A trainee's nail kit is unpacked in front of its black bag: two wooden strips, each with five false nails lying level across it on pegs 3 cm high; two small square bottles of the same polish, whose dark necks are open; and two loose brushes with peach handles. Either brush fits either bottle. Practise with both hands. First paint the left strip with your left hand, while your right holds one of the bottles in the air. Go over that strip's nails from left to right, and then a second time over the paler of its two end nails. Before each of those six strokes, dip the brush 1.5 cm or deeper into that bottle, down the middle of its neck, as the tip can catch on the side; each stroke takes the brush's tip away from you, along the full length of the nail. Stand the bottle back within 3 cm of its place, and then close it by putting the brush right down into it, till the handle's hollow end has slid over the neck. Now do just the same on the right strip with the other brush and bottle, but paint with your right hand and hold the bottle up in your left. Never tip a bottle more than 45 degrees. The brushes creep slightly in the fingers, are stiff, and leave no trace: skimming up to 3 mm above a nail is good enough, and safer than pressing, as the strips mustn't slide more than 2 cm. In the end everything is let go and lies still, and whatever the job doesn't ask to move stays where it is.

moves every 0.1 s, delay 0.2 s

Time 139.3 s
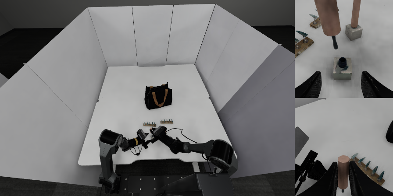C551 R508707339438541566573501568013 L505733335574552542549500413051

R501509500500500500490 L497501495
R501507499 L497500496
R501506499 L497500496
R501507499 L498501497
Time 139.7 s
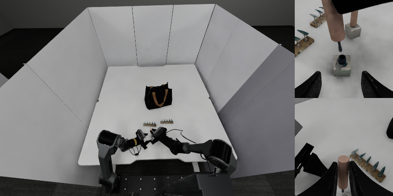C551 R508709339438541566573501568013 L505733335574552542549500413051

R501507500 L499501498
R501505500
R501503500
hold
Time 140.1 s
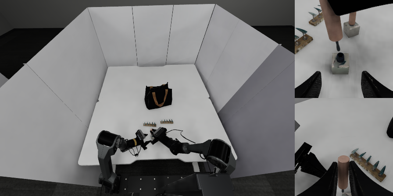C551 R509710339438542566573500568013 L504733334574554541549500413051

hold
hold
hold
R501503500
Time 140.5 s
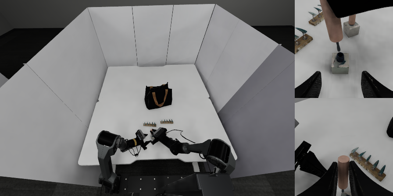C551 R509710339438542566573500568013 L504733334574554541549499413051

R503505501
R505510502
R506513503
R505511502
R503508501
R501504500
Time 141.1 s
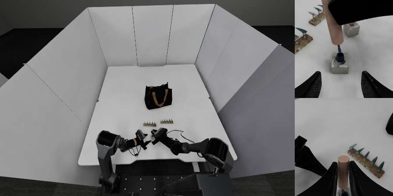C551 R511714340438542566573500568013 L504733334574554541549499413051

hold
hold
hold
hold
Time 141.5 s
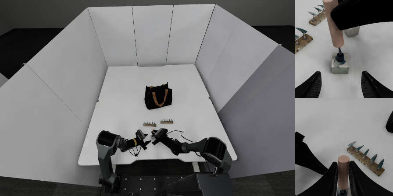C551 R511715340438542566573500568013 L504733334574554541549499413051

R500502500
R500504500
R500507499
R500508499
R500508499
R500507499
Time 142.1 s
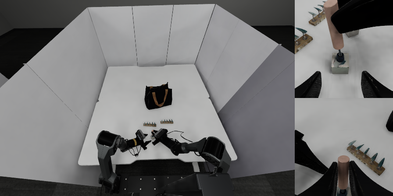C551 R511717340438542566573500568013 L504733334574554541549499413051

R500507499
R500507499
R500507499
R500507499
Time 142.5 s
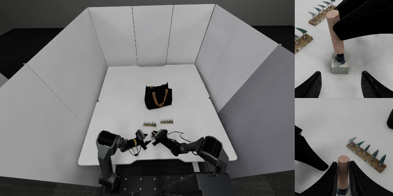C551 R511720340438542566573500568013 L504733334574554541549499413051

R500504499
hold
hold
hold
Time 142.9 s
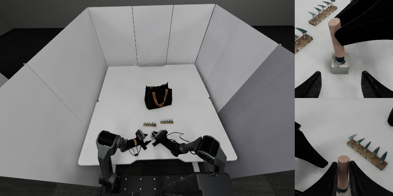C551 R511721340438542566573500568013 L504733334574554541549499413051

R500501500
R500502499
R500504499
R500505500
R500506499
R500507499
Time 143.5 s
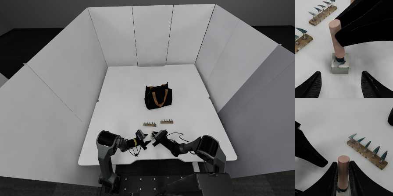C551 R512722339438542566573500568013 L504733334574554541549499413051

R500506499
R500506499
R500503499
R499501500
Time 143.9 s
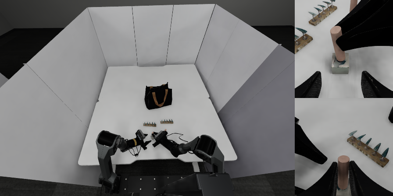C551 R512725339438542567573500568013 L504733334574554541549499413051

R499500500
hold
R499500499500499500524 L496497500501500499500
R499500499500499500524 L492493499501500498500
R499497500500500500517 L475487495
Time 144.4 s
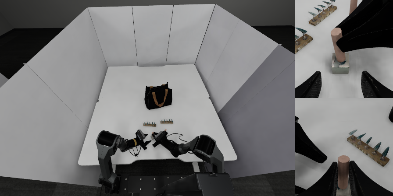C551 R512725339438542566573500568018 L504733334574554541549500413051

R500495500 L461482490501501497500
R497481500500500501500 L456483483500501498500
R494467501501500502500 L459487478500501500500
R505458498 L474492481
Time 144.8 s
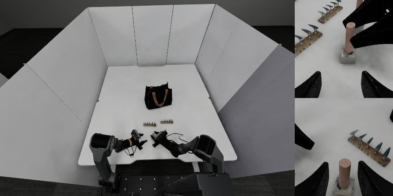C551 R511724339437542566573500569034 L492729332574553543550500414051

R516455495 L486495487
R533461487 L497496494
R546469481 L500497497
R551480478 L502497499
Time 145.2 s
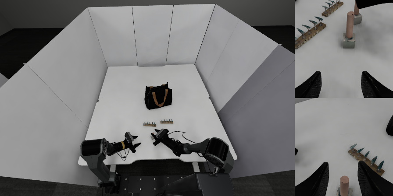C551 R515709337436539566572501569034 L484727328573554542549501413051

R549488476499500498500 L502497499
R535496481 L502497499
R522500487498500498500 L502498499
R510500494 L502498499
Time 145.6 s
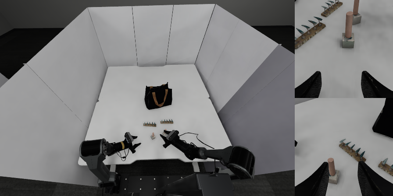C551 R531704330437540567573500568034 L485727328573554542549501413051

R504499498
R502499499
R502499499
R501499499
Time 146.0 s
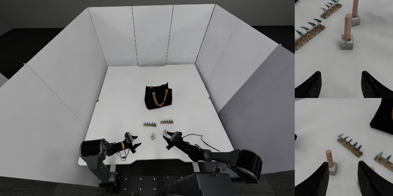C551 R533704329438541566573500568034 L485726327574553542549500413051

hold
hold
hold
hold
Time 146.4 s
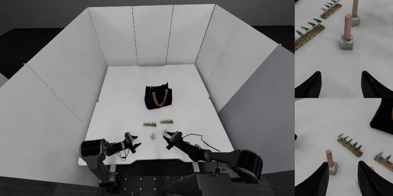C551 R533704329438541566573501568034 L485726327574553542549500413051

hold
hold
hold
hold
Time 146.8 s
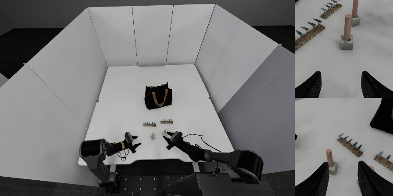C551 R533704329438542566573501569034 L485726327574553542549500413051

hold
hold
hold
hold
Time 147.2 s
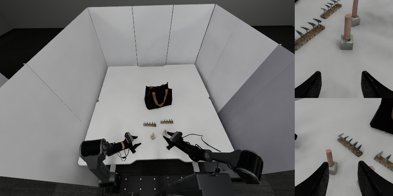C551 R533704329438542566573501569034 L485726327574553542549500413051

hold
hold
hold
hold
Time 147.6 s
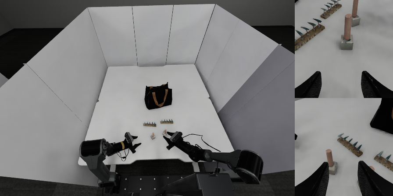C551 R533704329438542566573501569034 L485726327574553542549500413051

done
